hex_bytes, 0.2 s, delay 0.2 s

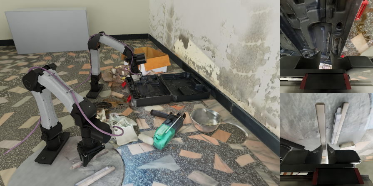R -233 655 572, 1 100 2, 61 1 -80, 16. L -17 621 1304, 23 97 -7, -96 22 -18, 34. Camera 729, 0 48 88, 100 0 0

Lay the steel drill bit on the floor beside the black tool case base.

8067F97FD800800800FFF7FF80A7FE8107FC8029C2
